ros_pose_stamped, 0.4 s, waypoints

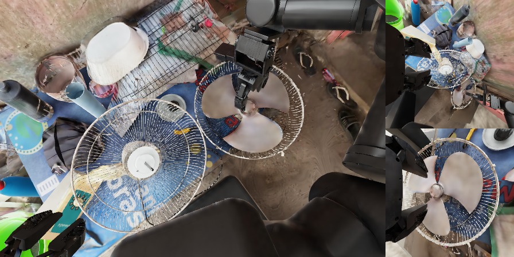R 298 -395 93, -26 -7 -96, 25 -97 0, 81. L 262 202 315, 35 -48 -80, -75 -66 7, 39. Camera 157 -37 793, 24 -17 -95, -57 -82 1
right_pose: {position: {x: 0.2980, y: -0.3953, z: 0.0925}, orientation: {x: 0.983, y: 0.127, z: -0.133, w: 0.016}}
right_gripper: {position: 0.0811}
left_pose: {position: {x: 0.2624, y: 0.2019, z: 0.3145}, orientation: {x: 0.869, y: -0.382, z: 0.270, w: 0.158}}
left_gripper: {position: 0.0393}

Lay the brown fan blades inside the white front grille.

right_pose: {position: {x: 0.2987, y: -0.3952, z: 0.1609}, orientation: {x: 0.983, y: 0.130, z: -0.126, w: 0.020}}
right_gripper: {position: 0.0796}
left_pose: {position: {x: 0.2618, y: 0.2017, z: 0.3137}, orientation: {x: 0.869, y: -0.382, z: 0.271, w: 0.158}}
left_gripper: {position: 0.0399}
